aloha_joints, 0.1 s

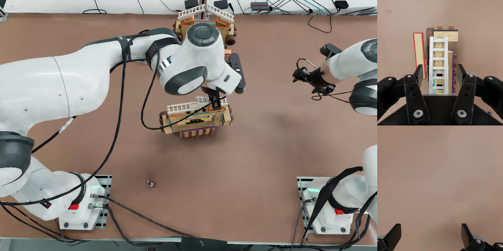R joints -92 66 109 -152 -75 112 95, 419 -410 201, 25 5 -97, -49 -86 -17, 88. L joints -34 7 -25 -111 -1 127 21, 310 -28 299, 3 -18 -98, -99 -16 0, 55. Camera -49 58 1044, 33 1 -95, 1 -100 -1
[-0.601, 0.129, -0.439, -1.929, -0.009, 2.217, 0.372, 0.62, -1.609, 1.159, 1.903, -2.660, -1.313, 1.956, 1.666, 1.00]

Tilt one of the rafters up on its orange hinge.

[-0.604, 0.145, -0.439, -1.931, -0.002, 2.232, 0.368, 0.62, -1.609, 1.159, 1.903, -2.660, -1.313, 1.956, 1.666, 1.00]
